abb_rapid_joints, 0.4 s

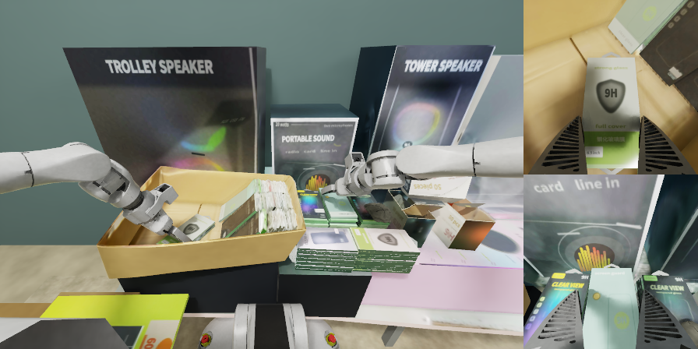R joints 9 -62 -118 -104 114 -9 -39, 446 -272 836, 72 0 -70, 0 -100 -1, 102. L joints 11 75 89 -102 -78 53 -5, 297 314 750, 34 -21 -92, -52 -85 0, 97. Base. Camera -238 24 1312, 87 0 -50, 0 -100 0
T_ROB_R: MoveAbsJ [8.7,-62.5,-117.6,-104.4,113.9,-9.4,-38.6], vmax, fine, tool0;
T_ROB_R: g_MoveTo 102.4;
T_ROB_L: MoveAbsJ [10.8,74.8,89.4,-102.3,-77.9,52.7,-4.8], vmax, fine, tool0;
T_ROB_L: g_MoveTo 96.9;
Set_base [0.0,0.0,0.0];

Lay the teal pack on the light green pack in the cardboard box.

T_ROB_R: MoveAbsJ [7.2,-62.7,-116.5,-104.2,113.5,-9.7,-38.6], vmax, fine, tool0;
T_ROB_R: g_MoveTo 102.3;
T_ROB_L: MoveAbsJ [11.2,74.7,89.4,-102.5,-78.3,52.5,-3.7], vmax, fine, tool0;
T_ROB_L: g_MoveTo 110.1;
